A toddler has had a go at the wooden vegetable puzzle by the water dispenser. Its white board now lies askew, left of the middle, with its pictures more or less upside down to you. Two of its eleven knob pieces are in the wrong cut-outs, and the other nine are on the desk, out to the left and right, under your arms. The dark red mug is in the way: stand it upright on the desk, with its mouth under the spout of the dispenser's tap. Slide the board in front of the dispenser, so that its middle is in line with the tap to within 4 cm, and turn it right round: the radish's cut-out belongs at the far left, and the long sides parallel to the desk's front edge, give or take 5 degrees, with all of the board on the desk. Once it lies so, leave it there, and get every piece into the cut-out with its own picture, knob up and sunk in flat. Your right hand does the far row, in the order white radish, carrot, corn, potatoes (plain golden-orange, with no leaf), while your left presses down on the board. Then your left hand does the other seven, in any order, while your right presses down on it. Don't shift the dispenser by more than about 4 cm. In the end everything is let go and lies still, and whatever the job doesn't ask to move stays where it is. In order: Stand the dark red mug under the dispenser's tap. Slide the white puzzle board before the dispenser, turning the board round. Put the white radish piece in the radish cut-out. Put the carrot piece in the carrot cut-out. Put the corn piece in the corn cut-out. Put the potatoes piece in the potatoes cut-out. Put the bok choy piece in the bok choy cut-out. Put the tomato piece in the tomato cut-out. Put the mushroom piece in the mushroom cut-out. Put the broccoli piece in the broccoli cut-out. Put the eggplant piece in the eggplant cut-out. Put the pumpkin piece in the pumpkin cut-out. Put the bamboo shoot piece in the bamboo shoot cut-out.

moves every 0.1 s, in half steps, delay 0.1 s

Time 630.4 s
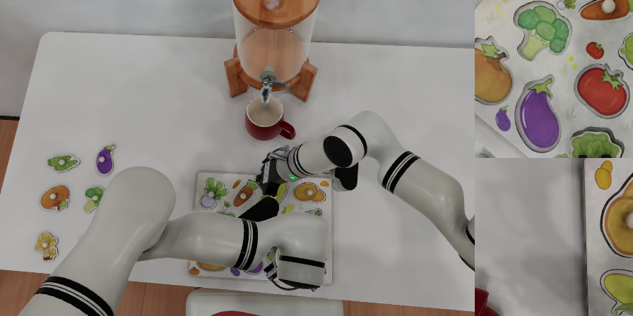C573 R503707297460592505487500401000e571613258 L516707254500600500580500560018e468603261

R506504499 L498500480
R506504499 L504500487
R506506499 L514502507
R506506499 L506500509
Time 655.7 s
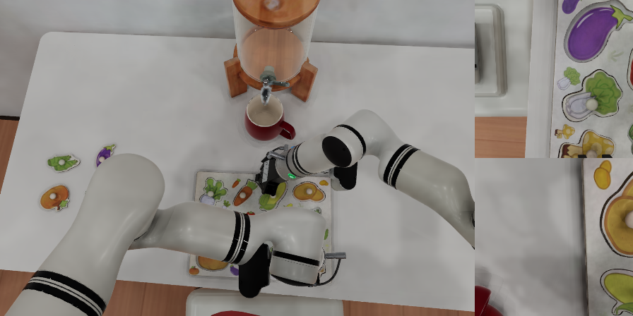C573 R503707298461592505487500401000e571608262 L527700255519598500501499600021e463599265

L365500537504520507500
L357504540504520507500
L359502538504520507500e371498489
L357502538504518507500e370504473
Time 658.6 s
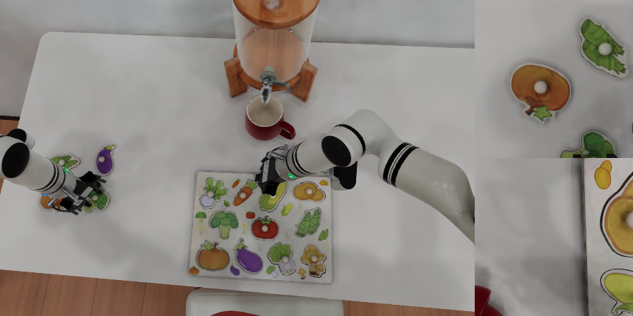C573 R503707298461592505487500401000e570607263 L410706287499600500561501579028e401589248

L506516499500500498489
L504512499500500500493
L502506498500498500480
L502504498500500500483
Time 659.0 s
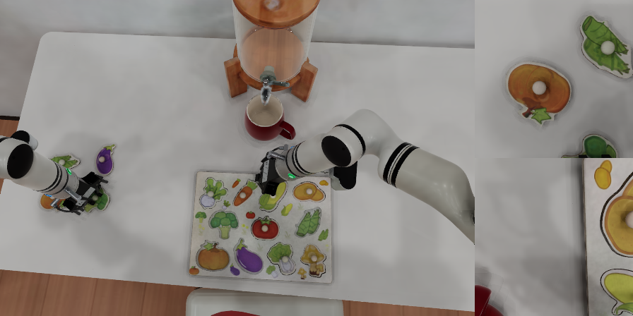C573 R503707298461592505487500401000e570607263 L411708288500600500560500580015e401591248

L502502498500500500489
L502502498500502500489
L502502498500502500489
L502486500
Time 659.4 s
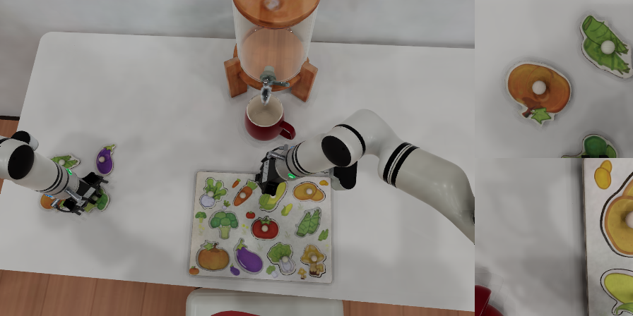C573 R503707298461592505487500401000e570607263 L411708288499600500561500580012e401590248

L502470500
L518456497500494500490
L536448495500488500490
L581466486500480500490
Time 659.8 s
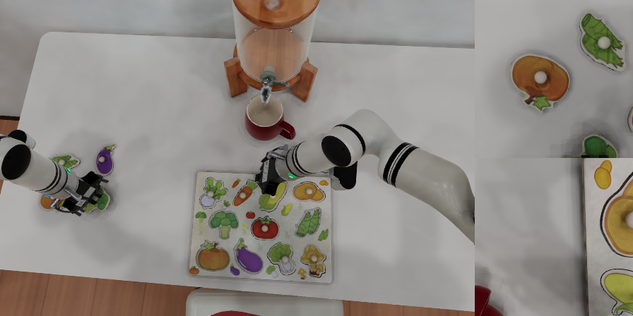C573 R503707298461592505487500401000e570607263 L414702286500600500557500582012e400587249

L612488480500470502490
L638498477500472500490e537526533
L640500478500472500490e548540535
L642500474500470500490
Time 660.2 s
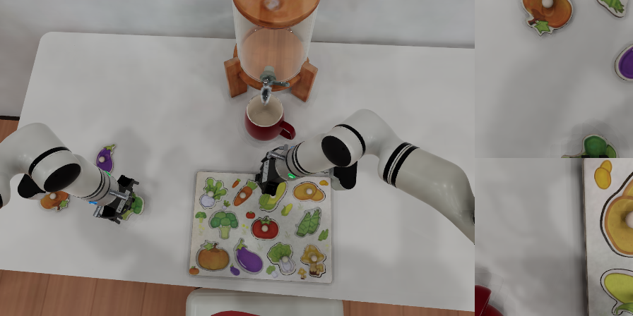C573 R503707298461592505487500401000e570607263 L437699282499600500533500594012e405586254

L643500472500470500490
L644500476500472498490
L644500474500470498490
L628506477500472500490
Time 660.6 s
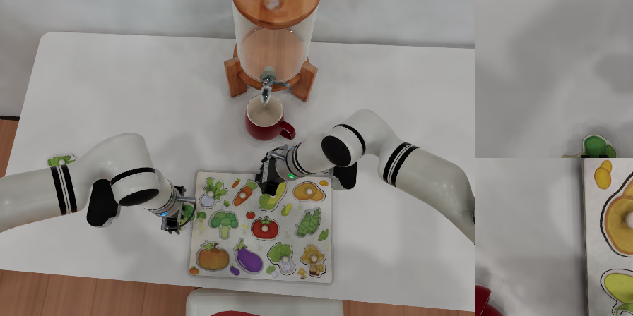C573 R503707298461592505487500401000e570607263 L465699277500600499506501600012e420594262

L612514478500478500490
L565526487500488500490
L529534492
L504522499
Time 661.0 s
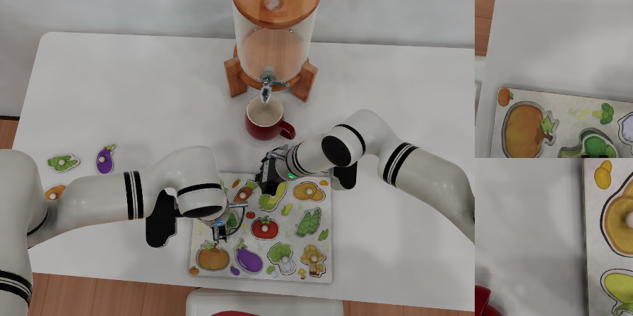C573 R503707298461592505487500401000e570607263 L483703274500600499492501600012e435601264

L504506497e501512494
Le499508494
hold
hold
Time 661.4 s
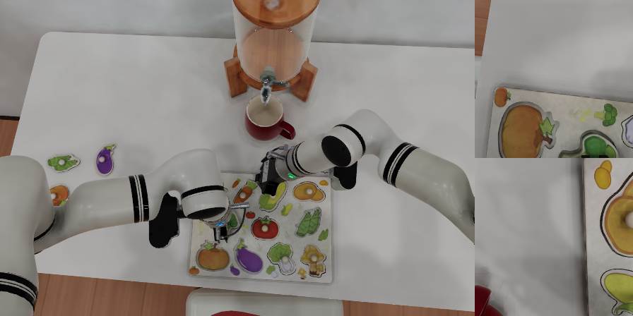C573 R503707298461592505487500401000e570607263 L483705273500600499492501600012e436603263

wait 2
L500502500
R504504499 L498504500502502500490
R505504497 L498506500
R505504497 L500508498
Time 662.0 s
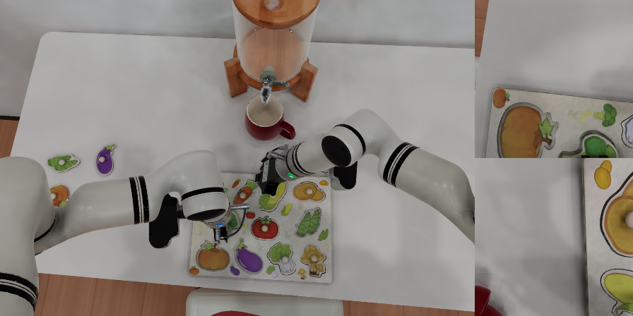C573 R503707298461592505487500401000e570607263 L483705274500600500493500600012e436604263

R505504497 L500506500500500500514
R507504496 L500506500500500500506
R507504495
R505504495 L500500498
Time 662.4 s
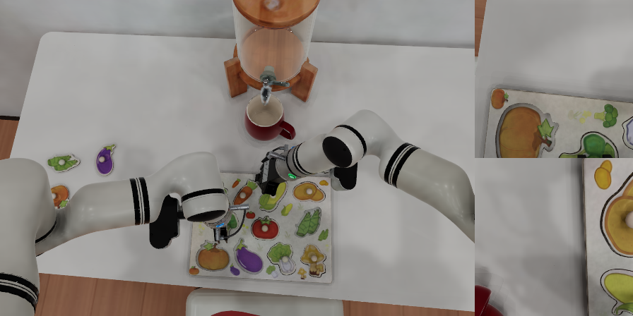C573 R503707298460592506487500401000e571607263 L483706274500600500493500600019e436604263

R505504497 L496500493
R507504496 L492500489
R507504496 L491500504
R505504495 L493502516
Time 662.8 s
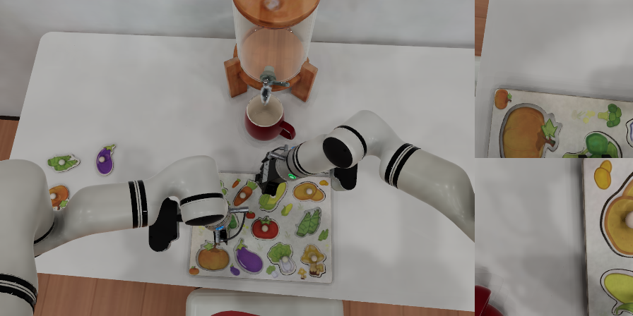C573 R503707298460592506487500401000e571607263 L483706273501600500494500600018e435604263

R505504495 L503500505
R507504496 L516498489
R507504496 L513500495
R505504495 L505500513
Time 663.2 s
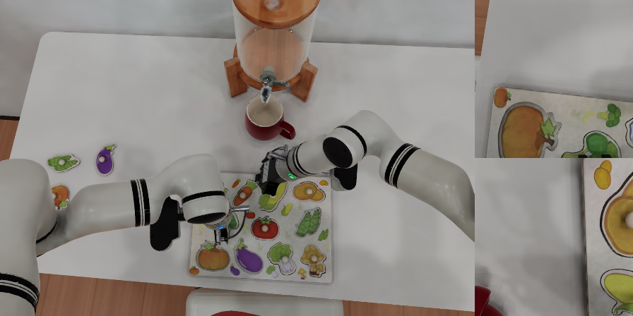C573 R503707298460592506487500401000e571607263 L484707273500600500493500600018e436604263

R505504495 L496500509
R507504496 L497500495
R507504496 L497500495
R505504495 L496500499
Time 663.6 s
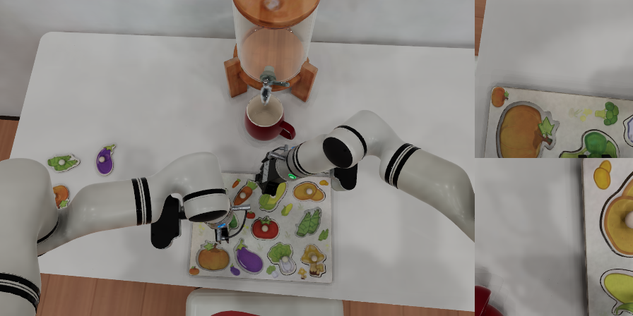C573 R503707298460592506487500401000e571607263 L484707273500600500493500600018e436604263

R505504495 L496500503
R507504496
R507504496
R505504495
R505504495
R507504496
R507504496
R505504495
R505504495
R507504496
R507504496
R505504497 L500482500
R504504497 L498466500
R502504500 L463464518502516502505
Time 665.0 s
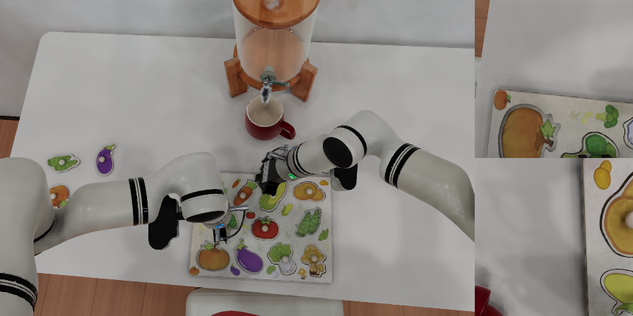C573 R503707298460592506487500401000e571607263 L483705273500600500493500600018e434603263

R502502500 L427470533505532505505
L390484550508542509500
L376498555508550509500
L365502559508548511500
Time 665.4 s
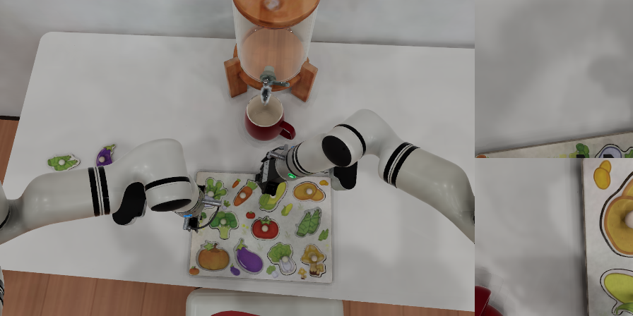C573 R503707298461592505487500401000e570607263 L468700280497600504522497597022e424596263

L366502557506548511500
L367502559507548513500
L367502559507548513500e446486466
L380500552504544511500e457494466
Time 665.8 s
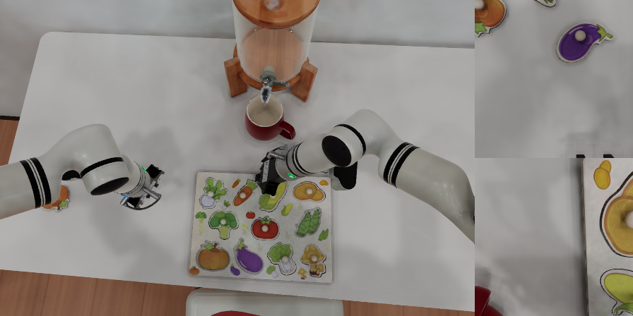C573 R503707298461592505487500401000e570607263 L441701292492599511560496580022e412589259

L390502542502536512500
L426502529502524508500
L453502519503514504500
L481502508500506502500
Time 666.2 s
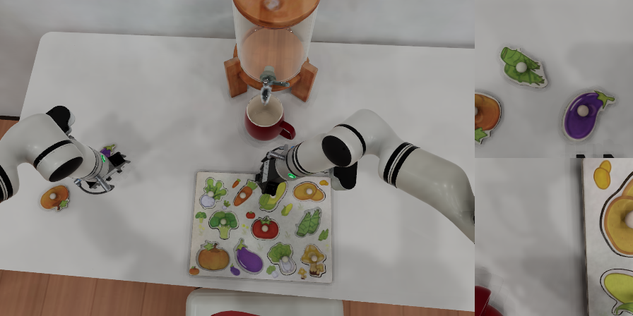C573 R503707298461592505487500401000e570607263 L422701300488598516578500562022e406587255

L492500502
hold
hold
hold
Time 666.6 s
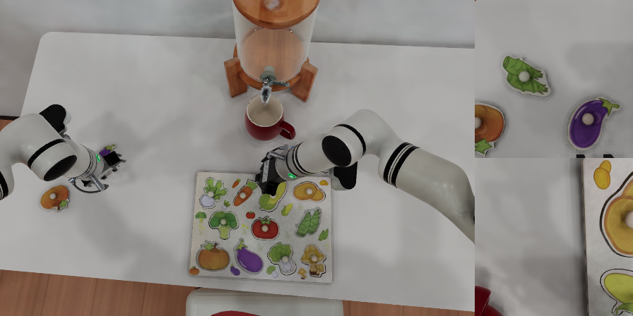C573 R503707298461592505487500401000e570607263 L420701301487598516579500562022e406587254

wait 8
L492502510
L483504520
L473508538500500500507
L467514549502500498507
L475518540
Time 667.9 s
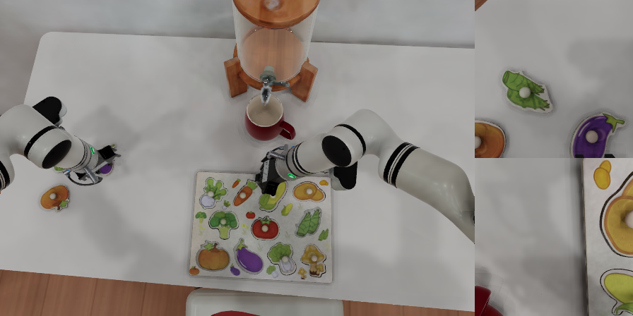C573 R503707298461592505487500401000e570607263 L415703306487598515580501560026e407589255

L486520521
L498520509500498500494
L501518504500498500494
L504514501500500500490
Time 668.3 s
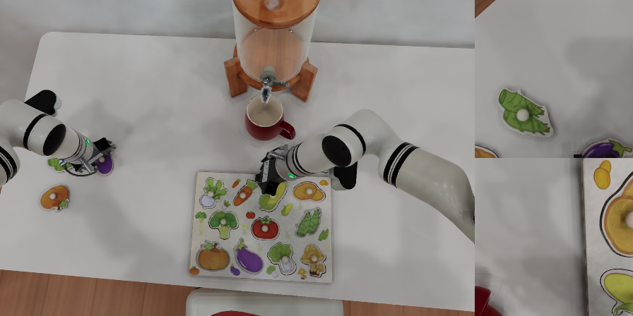C573 R503707298461592505487500401000e570607263 L411706310487598515579501562026e411593256

L502510502500500500492
L500506502500502500479
L500502502500500500483
L502500502500500498488
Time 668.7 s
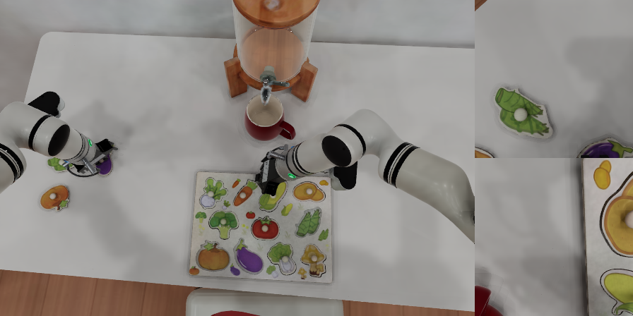C573 R503707298461592505487500401000e570607263 L412708310487598515579501562013e412595257

L502500502500500498488
L500500500502500500488
L500484498
L498468500
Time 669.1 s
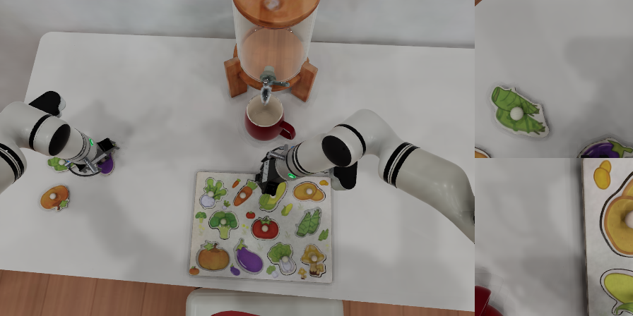C573 R503707298461592505487500401000e570607263 L413708310488598516579500562013e412594257

L510456490500496502490
L529450480500490502490
L567468456500484500490
L590488439500478502490e505504503
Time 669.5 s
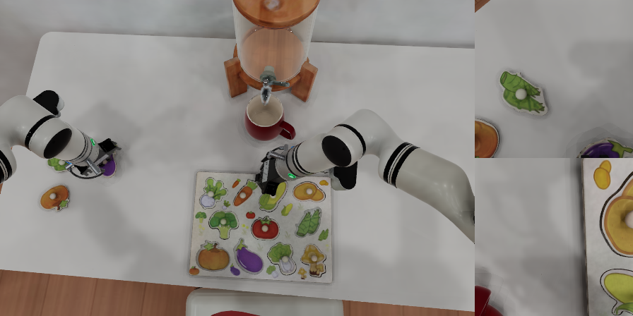C573 R503707298461592505487500401000e570607263 L418700306487598515573500568013e409589257

L610500425498480500490e520524508
L614502425500478500490
L613500423500476500490
L617500424500478500490
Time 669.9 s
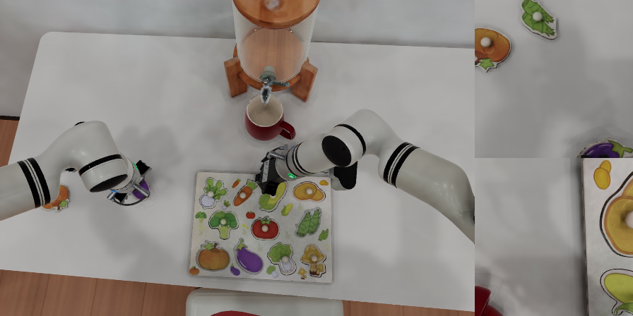C573 R503707298461592505487500401000e570607263 L439699291483598512557500582013e414592259

L617500422498478500490
L619500423498478498490
L621500423500476498490
L621502421500476498490e599558495
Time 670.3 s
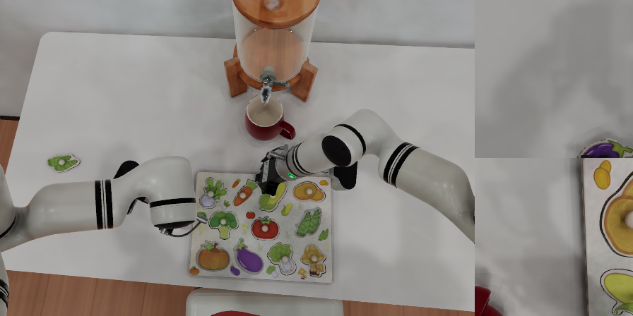C573 R503707298461592505487500401000e570607263 L462699276481598508538500592013e429600263

L621502419498476498490e605554485
L618502418498474498490
L606506428500480498490
L592512437500484500490
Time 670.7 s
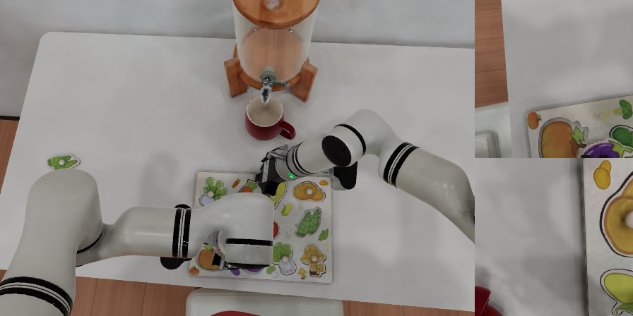C573 R503707298461592505487500401000e570607263 L485700260480598504518500598013e449610261

L554524463500490500490
L525532483e528496497
L504520497e511490506
L504504501
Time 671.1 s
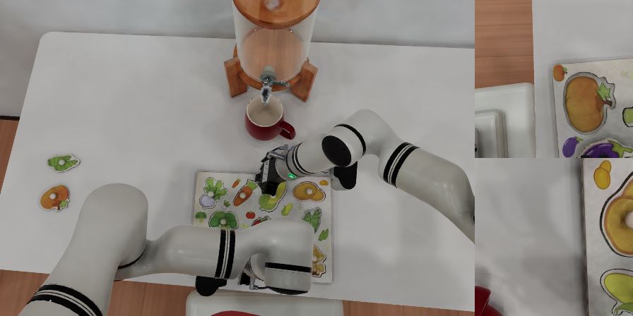C573 R503707298461592505487500401000e570607263 L494704253480598502512500599013e460612257

hold
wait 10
R502502500 L500502502
R504504499 L500504502
R505504497 L500506500
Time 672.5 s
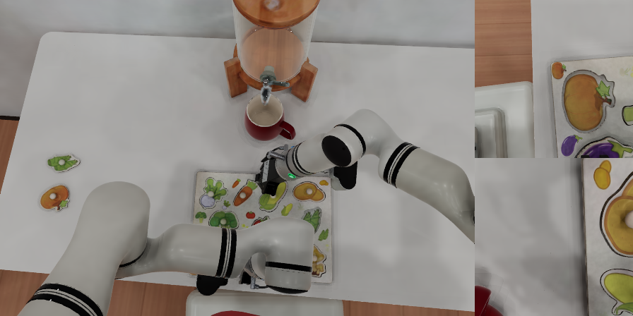C573 R503707298461592505487500401000e570607263 L495705254480598502512500599013e461611258

R505504497 L502508500e508486511
R505504497 L502508500500500500514e511482512
R507504495 L501504504500500500506
R507504495 L498500502
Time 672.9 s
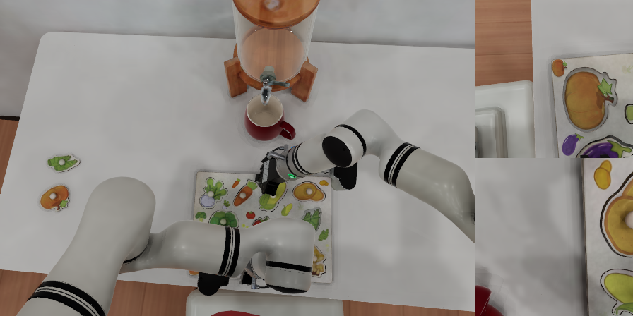C573 R503707298460592506487500401000e571607263 L495706254481598502512500599017e462610259

R505504497
R505504497 L495500495
R507504496 L492500491e500488508
R507504496 L495500503e502484512
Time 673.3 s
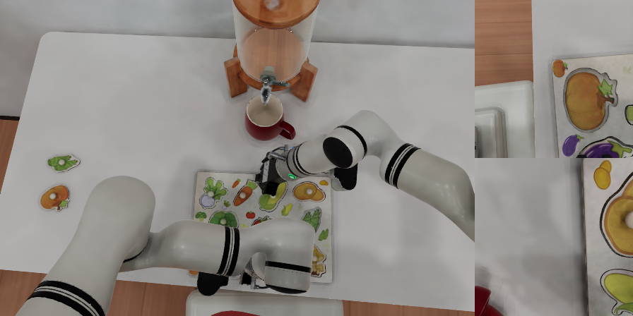C573 R503707298460592506487500401000e571607262 L495706253480598502512500599019e462609259

R507504496 L502498518
R505504495 L507500505
R505504495 L511500486
R507504496 L511500494
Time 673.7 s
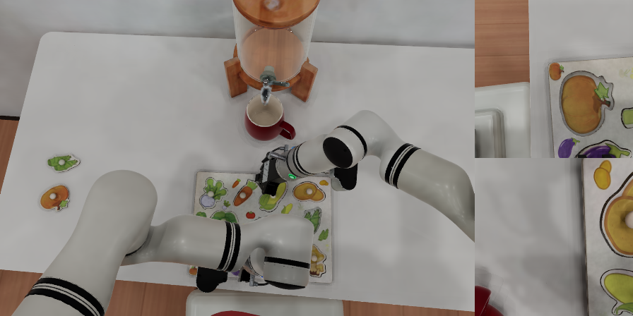C573 R503707298460592506486500401000e571607262 L495706254480598502511500599019e463607261

R507504496 L506500511
R505504495 L498500509
R505504495 L495500495e499490506
R507504496 L495500495e501490506
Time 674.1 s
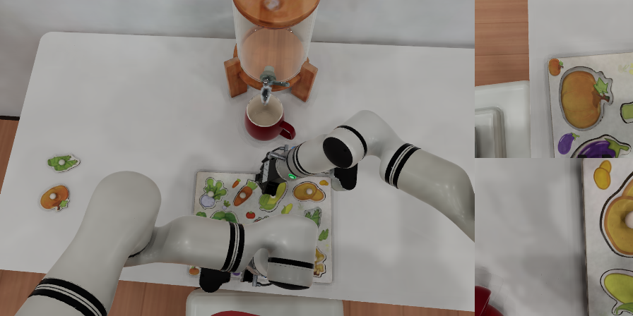C573 R503707298460592506486500401000e571607262 L495706254480598502512500599019e464607260

R507504496
R505504495
R505504495
R505504497
R507504496
R507504496
R505504497
R505504495
R507504496
R507504496
R505504495
R505504495
R505504497 L500486500
R504504497 L498470500
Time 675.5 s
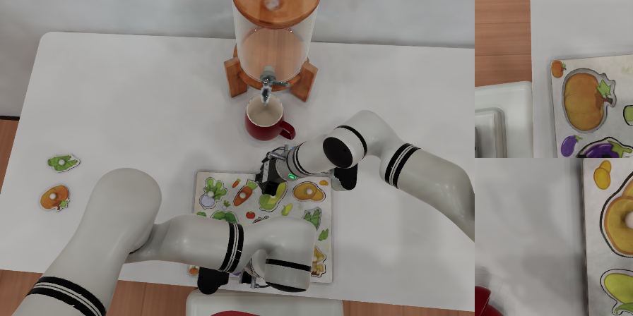C573 R503707298460592506486500401000e571607263 L495706254480598502512500599019e463605262

R502504500 L466466513496528501505
R500502500 L434470525490554502505
L401484538488572502500
L388496542486584503500
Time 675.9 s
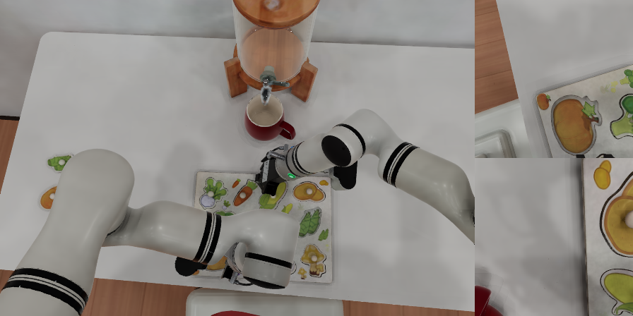C573 R503707298461592505487500401000e570607263 L486700256481598503541506591023e455600266

L378500544484586503500
L381500546484588503500e380476493
L381500546486586503500e380480479
L378502540486584503500
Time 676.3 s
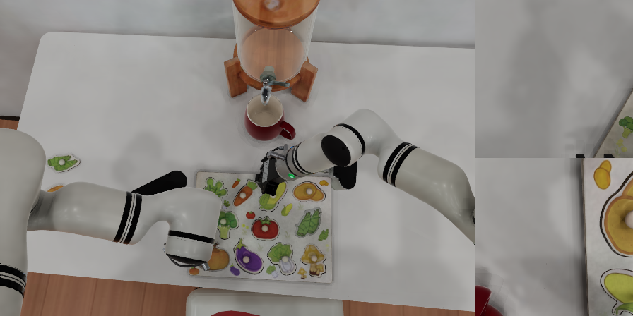C573 R503707298461592505487500401000e570607263 L463700265481598504590516541023e434592268

L378500542487586505500
L379498546487586505500e412458466
L380500544487586505500e416466457
L373502539487584505500
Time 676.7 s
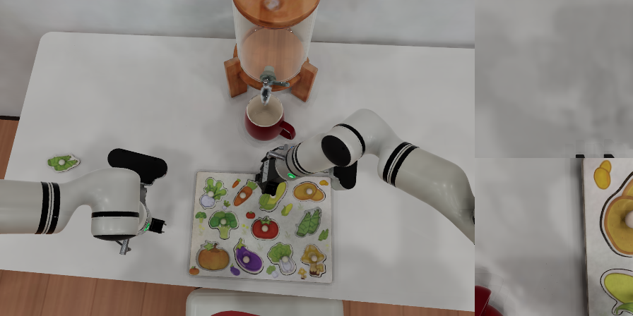C573 R503707298461592505487500401000e570607263 L439700273482598506594519470023e416584263

L375500539485584507500
L378498544487584507500e449478459
L379502540487584505500e455488458
L375502537485586507500
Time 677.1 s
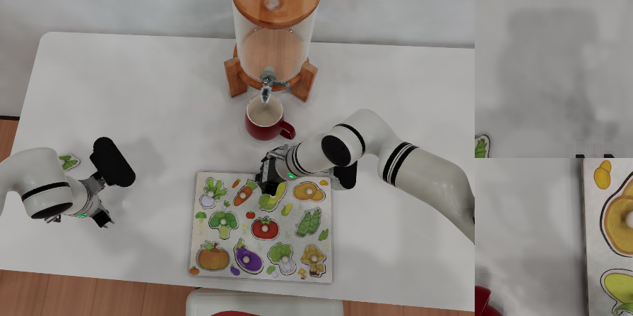C573 R503707298461592505487500401000e570607263 L415701281482598507552515416023e405577256

L372502542485590507500
L368500544485594507500e470524459
L374502541487590507500e471542457
L374504533485588507500e480554461
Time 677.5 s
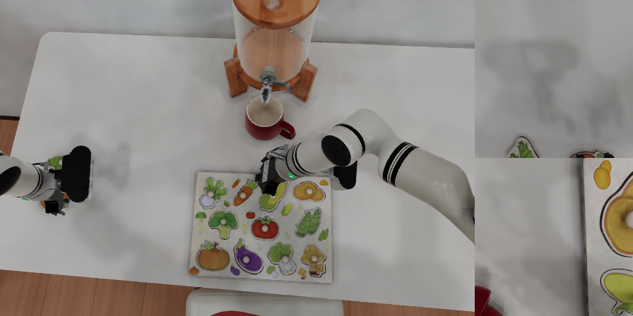C573 R503707298461592505487500401000e570607263 L394701290482598509495508400023e400578250

L399506516487568505500e490550471
L428508508490548502500e498542482
L464508495494516501500
L498508492
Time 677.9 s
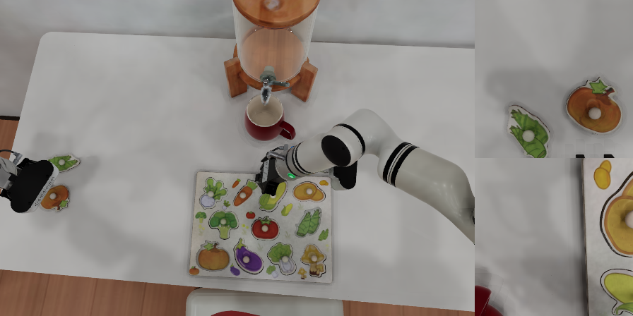C573 R503707298461592505487500401000e570607263 L377700294482598510455500411023e398585246

L507504496
L504502499
hold
L504502497
hold
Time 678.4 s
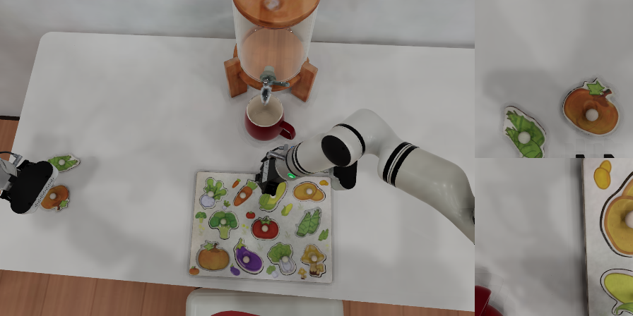C573 R503707298461592505487500401000e570607263 L377701293482598509456500410023e398586246

hold
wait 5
L507502496
L516506491
L531510484500502500506
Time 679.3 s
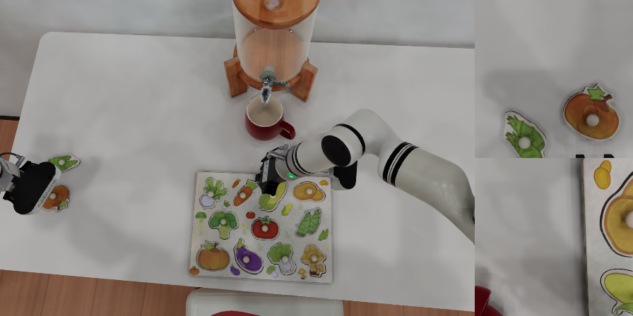C573 R503707298461592505487500401000e570607263 L379702293482598509456500410023e398586246

L538514476500502500506
L531516482
L516516491e497520486
L505516497500502502494e499528486
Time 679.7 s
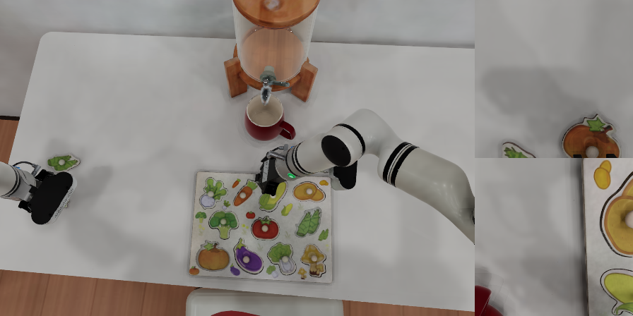C573 R503707298461592505487500401000e570607263 L385704289482598509455500410028e397585245

L504522491498500500494
L501516494498500500490
L502510500500500500493
L502506502500500498480
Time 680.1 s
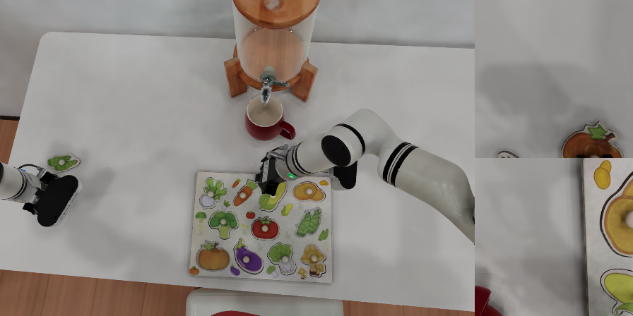C573 R503707298461592505487500401000e570607263 L386707289482598508455499411020e398589244

L500502502500500498483
L500502500500498500488
L502502498500500500488
L502500500500500500488
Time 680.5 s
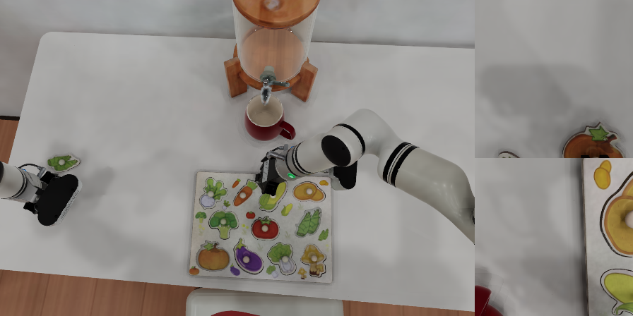C573 R503707298461592505487500401000e570607263 L386708289482598508455500411013e398589244

L500486500
L500472500
L515456493500486500490
L532448488502470502490
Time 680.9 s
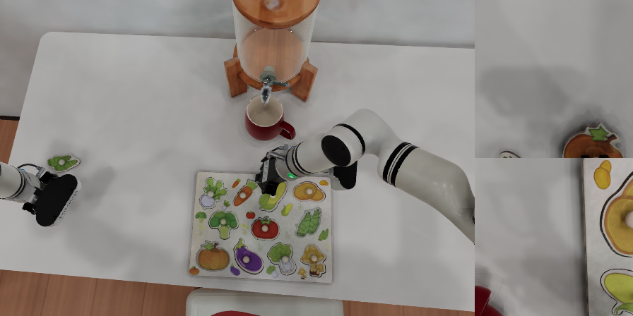C573 R503707298461592505487500401000e570607263 L387705288483598507458499409013e397587244

L571468476500446502490
L599488462500422502490
L624498457500416500490e528528529
L626500455498416500490e534540528
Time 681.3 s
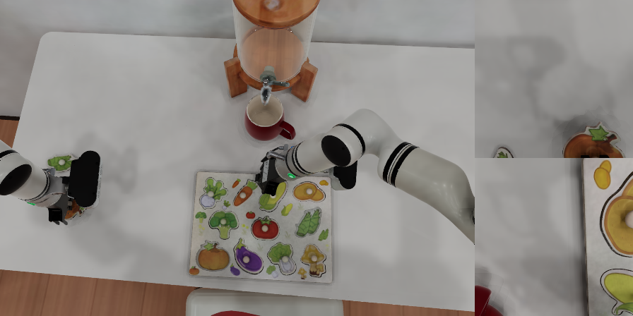C573 R503707298461592505487500401000e570607263 L403699281480598499509501400013e399583248

L625500453498414500490
L629500452498412498490
L630500454500412498490
L629502452500412500490
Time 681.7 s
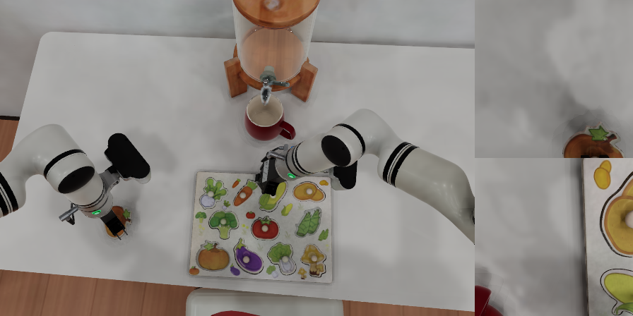C573 R503707298461592505487500401000e570607263 L429699271486598486571501430013e406591253

L629502452498412498490
L630500454500412498490
L627500453500412498490
L629500450500414498490
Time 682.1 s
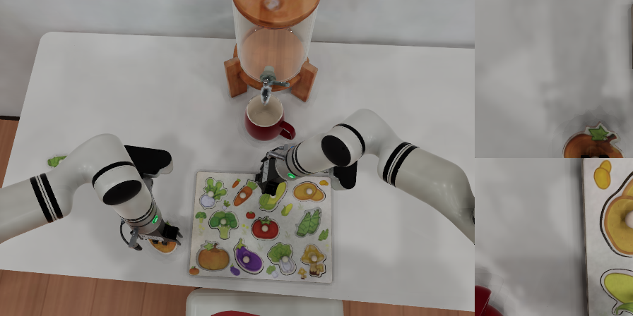C573 R503707298461592505487500401000e570607263 L455699262498598481600501494013e413600255

L612508456500424498490
L599512462499436496490
L559522478500464498490
L527530491500490498490
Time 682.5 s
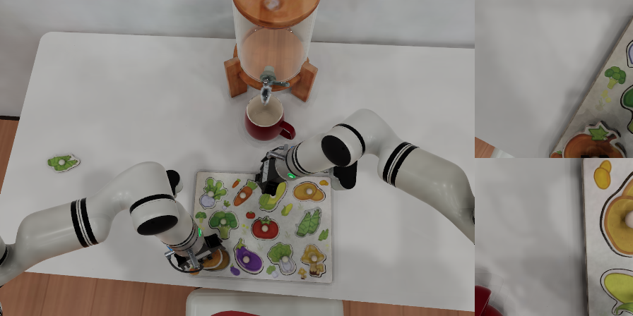C573 R503707298461592505487500401000e570607263 L476701254509598482589500546013e420609252

L506522499
L502506500
hold
hold
